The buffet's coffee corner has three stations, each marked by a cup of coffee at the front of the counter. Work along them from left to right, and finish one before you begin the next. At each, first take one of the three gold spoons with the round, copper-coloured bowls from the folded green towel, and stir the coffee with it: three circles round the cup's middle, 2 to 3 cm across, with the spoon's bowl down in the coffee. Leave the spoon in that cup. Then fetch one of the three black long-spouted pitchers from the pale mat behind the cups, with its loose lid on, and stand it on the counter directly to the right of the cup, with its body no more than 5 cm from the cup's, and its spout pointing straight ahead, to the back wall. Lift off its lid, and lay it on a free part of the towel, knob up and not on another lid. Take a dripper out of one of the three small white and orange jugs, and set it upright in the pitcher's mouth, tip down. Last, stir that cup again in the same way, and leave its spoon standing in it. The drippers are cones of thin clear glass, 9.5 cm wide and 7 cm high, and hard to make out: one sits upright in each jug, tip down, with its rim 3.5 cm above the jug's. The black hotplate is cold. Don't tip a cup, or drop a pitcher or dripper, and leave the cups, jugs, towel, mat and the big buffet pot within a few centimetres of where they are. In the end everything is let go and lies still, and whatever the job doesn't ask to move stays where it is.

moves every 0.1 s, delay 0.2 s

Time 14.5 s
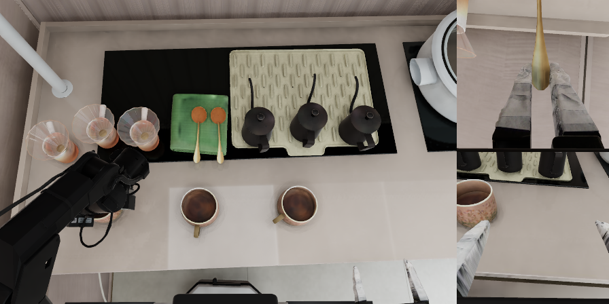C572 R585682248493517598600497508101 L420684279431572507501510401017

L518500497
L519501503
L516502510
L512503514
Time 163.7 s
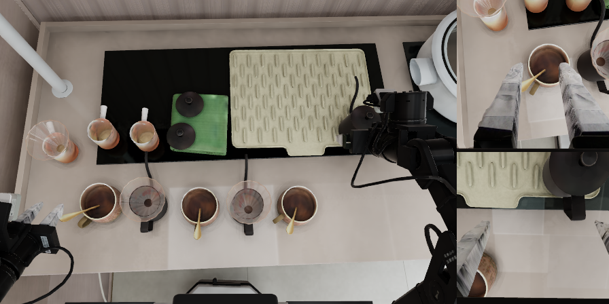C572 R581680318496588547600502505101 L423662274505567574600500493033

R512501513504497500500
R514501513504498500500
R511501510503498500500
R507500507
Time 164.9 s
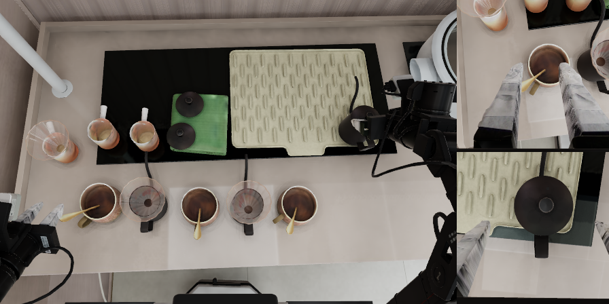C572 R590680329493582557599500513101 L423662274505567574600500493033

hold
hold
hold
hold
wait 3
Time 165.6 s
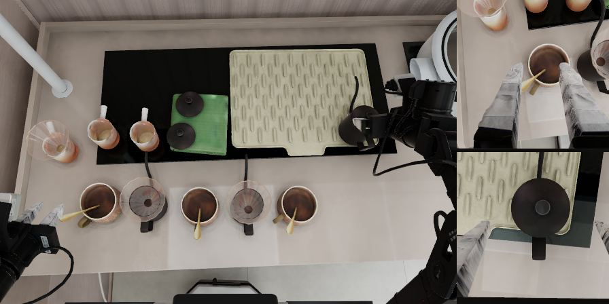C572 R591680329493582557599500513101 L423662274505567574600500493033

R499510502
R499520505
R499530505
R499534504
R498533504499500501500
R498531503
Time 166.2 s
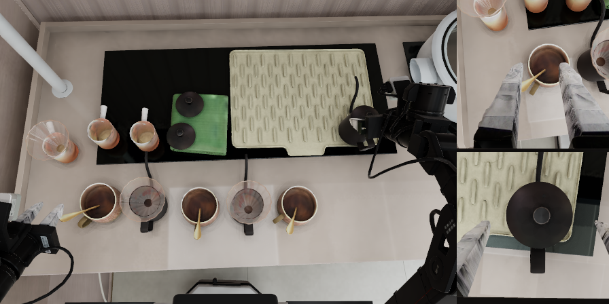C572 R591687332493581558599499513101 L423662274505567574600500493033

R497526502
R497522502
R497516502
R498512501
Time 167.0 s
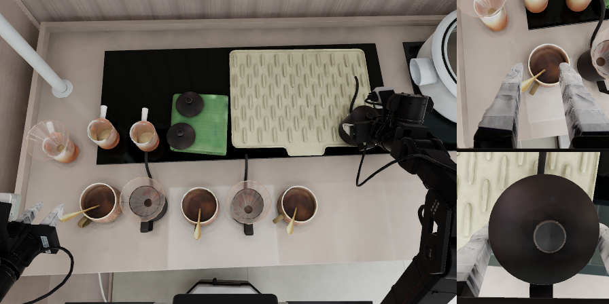C572 R591701334492581558599500513081 L423662274505567574600500493033

R499500499500500500460
R499501499499500500460
R499492499
R499483500
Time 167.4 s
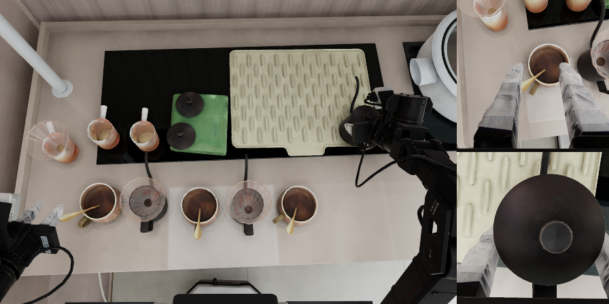C572 R591701334492581558599500513074 L423662274505567574600500493033

R500472501
R500462503
R500467505505500500490
R500478506505500500490
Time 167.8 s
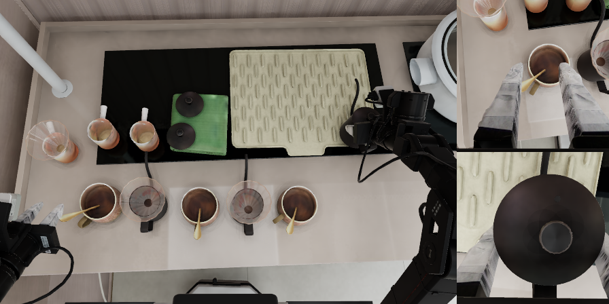C572 R590698332492584553599501513074 L423662274505567574600500493033

R500491503
R500494503
R501494503
R501494503
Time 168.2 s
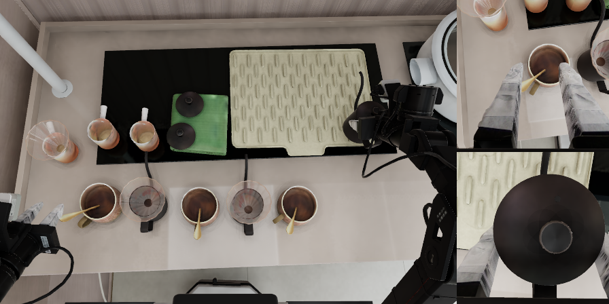C572 R590693333492583555599501513074 L423662274505567574600500493033

R501495503
R500495502
R500496501
R500498500
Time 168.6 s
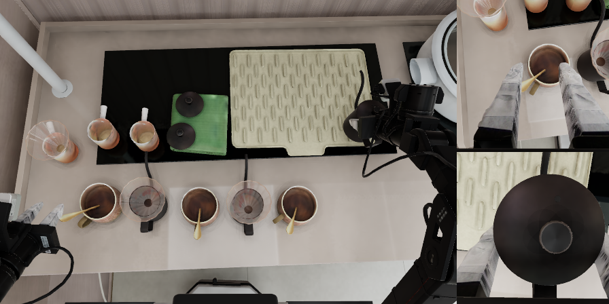C572 R591692333492582556599501513074 L423662274505567574600500493033

hold
hold
hold
hold
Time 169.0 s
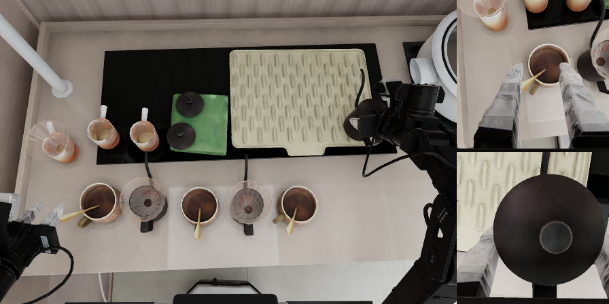C572 R591691334492582557599501513074 L423662274505567574600500493033

hold
R497498488500501500490
R493495477
R490495467500501499490
R489498466
R489503464499501500490
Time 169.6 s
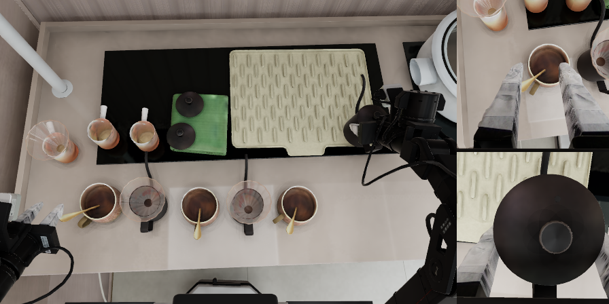C572 R589690328493582557599501511074 L423662274505567574600500493033

R489504464
R489504464
R489504464500501500490
R489505464
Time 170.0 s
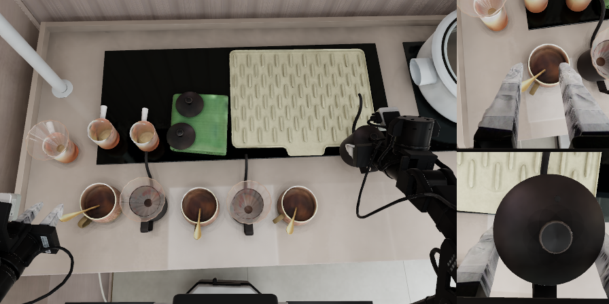C572 R586690315494582557600501509074 L423662274505567574600500493033

R489506464
R490507465500501499490
R490507465
R489509465499500500490
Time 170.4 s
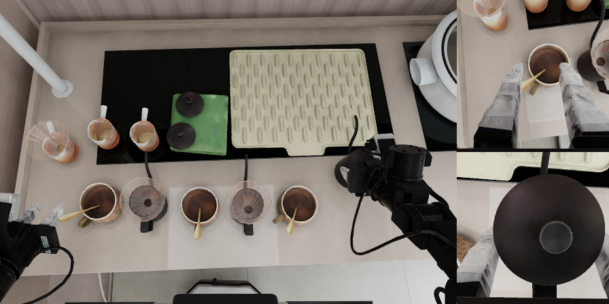C572 R582692301495582558600500507074 L423662274505567574600500493033

R490510469
R493508479
R495512486500500500490
R497514490
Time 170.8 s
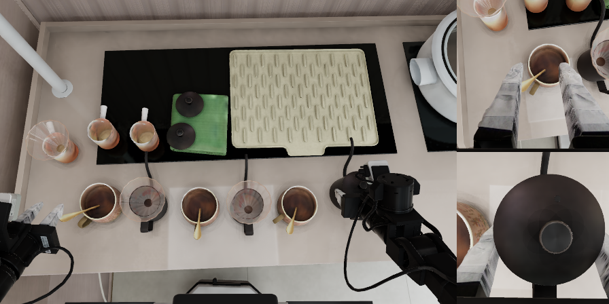C572 R579694289496582557600501506074 L423662274505567574600500493033

R498516489
R498513491499501499490
R499508495
R498507498
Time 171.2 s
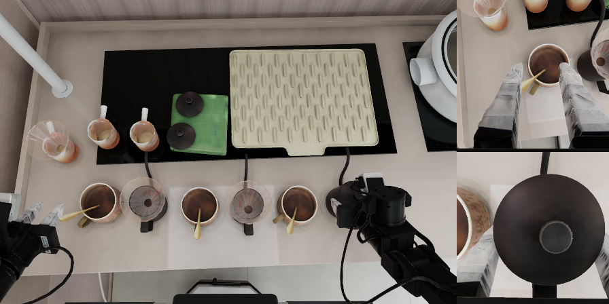C572 R578699285496581558600501505074 L423662274505567574600500493033

R500508500
R500510500
R500511499
R500512499
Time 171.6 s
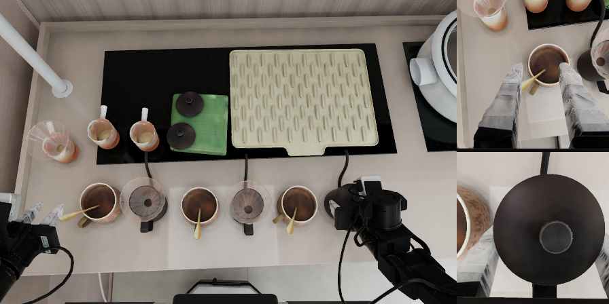C572 R577701284497581559600501505074 L423662274505567574600500493033

R500510499
R501506499
R501504499
R500503499
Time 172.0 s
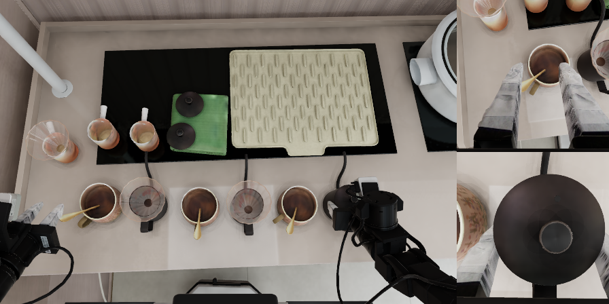C572 R577704284497581558600501505074 L423662274505567574600500493033

R500503499
R500503499
R501503499
R501502499
hold
R500501500499499500522
R500501500499499500522
R500501500499500500518
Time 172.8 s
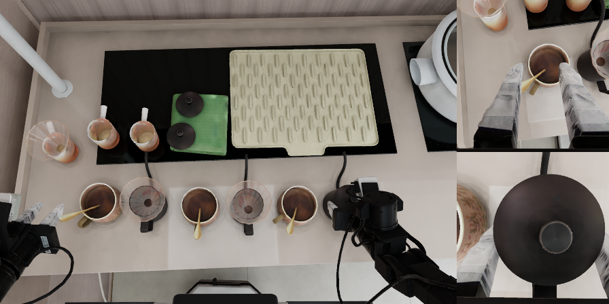C572 R577704284497581559600500505075 L423662274505567574600500493033

hold
hold
hold
hold
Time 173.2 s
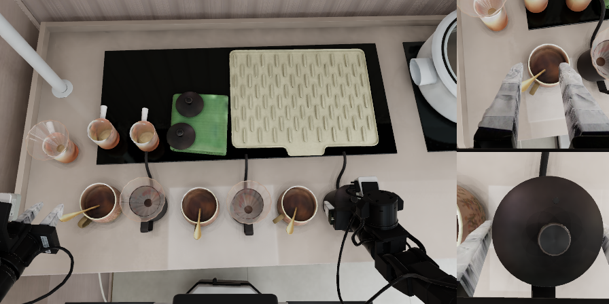C572 R577704284497581558600500505094 L423662274505567574600500493033

R500490499502498500500
R500479499504495500500
R500471500506494501500
R500469501507495501500
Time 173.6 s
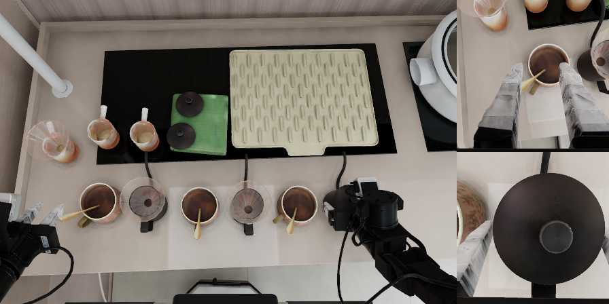C572 R577703284496582558600500507094 L423662274505567574600500493033

R501475500505496501500
R501480500504497501500
R501488500
R501494500
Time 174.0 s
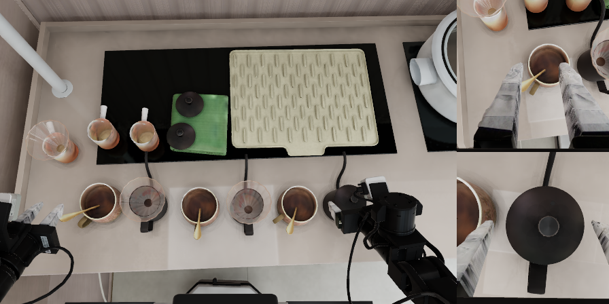C572 R577693284491578562599500515094 L423662274505567574600500493033

R500498500
hold
hold
hold
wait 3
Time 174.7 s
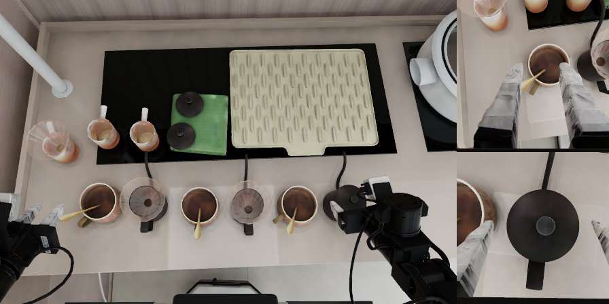C572 R577691284490577563599500515094 L423662274505567574600500493033

hold
R501500500500500500460
R501501500500500500460
R500501500500500500460
R500501500500500500460
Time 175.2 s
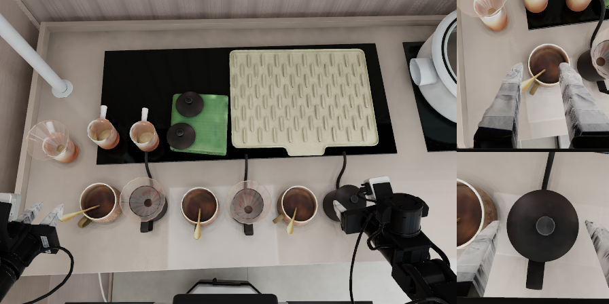C572 R577691284490577563599500515072 L423662274505567574600500493033

R500501500500500500460
R500501500500500500466
R500501500500500500481
R500501500500500500485
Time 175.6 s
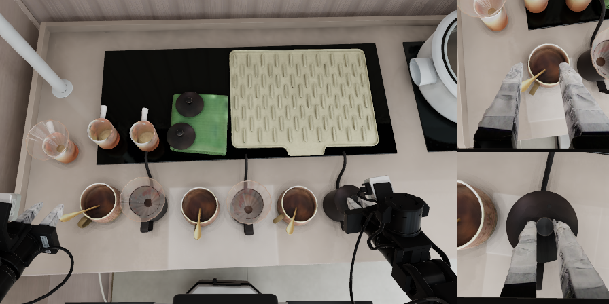C572 R577691284490576564599500515018 L423662274505567574600500493033

R500501500500500500485
R500501500500500500485
R500493500
R500485499
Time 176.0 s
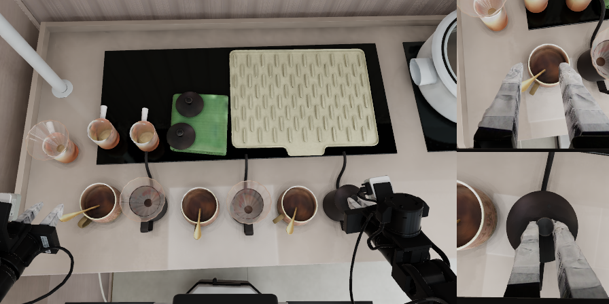C572 R577691284490576564599500515016 L423662274505567574600500493033

R500473500
R500464503
R499474504
R499487503
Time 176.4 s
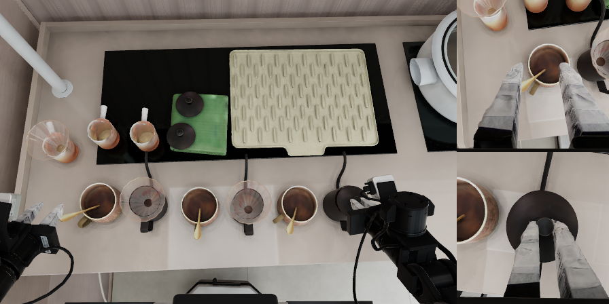C572 R577686283490578562599500515016 L423662274505567574600500493033

R499497500
hold
hold
hold
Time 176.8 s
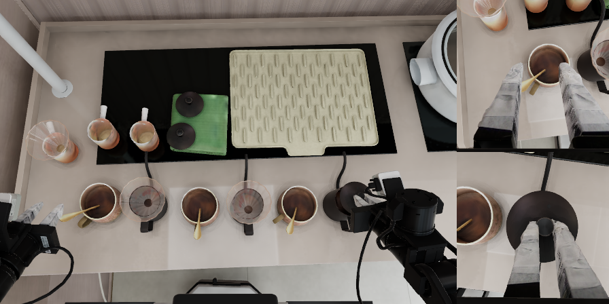C572 R577681284490577563599500516016 L423662274505567574600500493033

R490496508500498500490
R480493516500496500490
R473494522501495500490
R471498523500495499490
R470500523499494500490
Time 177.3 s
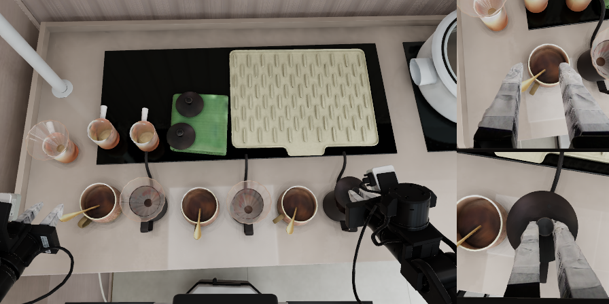C572 R572679287488576564598500518016 L423662274505567574600500493033

R469500524500494500490
R470500523500494500490
R470500524500494500490
R470500524500494500490
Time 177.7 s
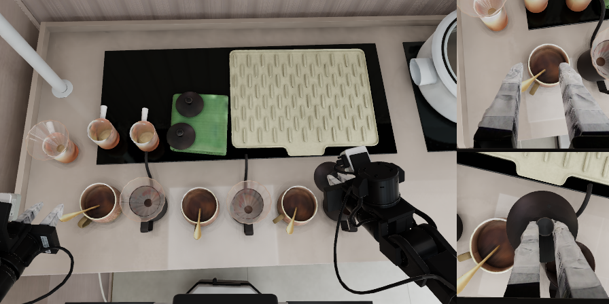C572 R561678295483576563597500526016 L423662274505567574600500493033

R470501524500494500490
R469502523500495499490
R469503522500495499490
R468503522500494500490
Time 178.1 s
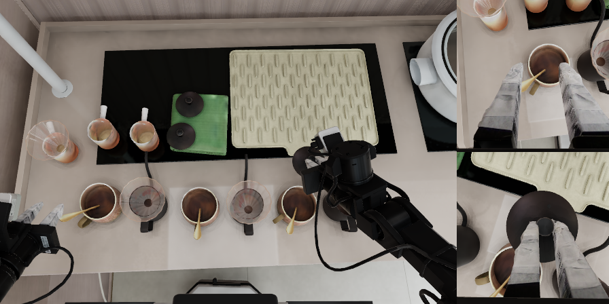C572 R550678304478576562595500533016 L423662274505567574600500493033

R469504522500494500490
R469504521500494499490
R467505519500494499490
R467506518500494500490
